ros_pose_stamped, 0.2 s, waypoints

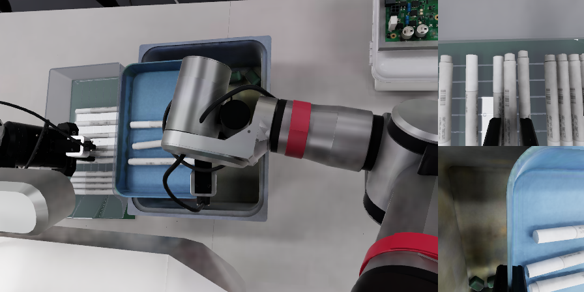R 240 32 154, -1 23 -97, -4 97 23, 2. L 219 358 39, 2 -42 -91, -100 -5 0, 16. Camera 134 -186 856, 13 26 -96, 7 -96 -26
right_pose: {position: {x: 0.2399, y: 0.0315, z: 0.1541}, orientation: {x: 0.022, y: -0.993, z: -0.115, w: 0.004}}
right_gripper: {position: 0.0025}
left_pose: {position: {x: 0.2191, y: 0.3576, z: 0.0392}, orientation: {x: 0.708, y: -0.672, z: 0.157, w: 0.149}}
left_gripper: {position: 0.0162}

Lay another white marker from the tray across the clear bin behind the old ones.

right_pose: {position: {x: 0.2397, y: 0.0313, z: 0.1540}, orientation: {x: 0.022, y: -0.993, z: -0.115, w: 0.004}}
right_gripper: {position: 0.0000}
left_pose: {position: {x: 0.2175, y: 0.3565, z: 0.0530}, orientation: {x: 0.708, y: -0.672, z: 0.158, w: 0.148}}
left_gripper: {position: 0.0275}
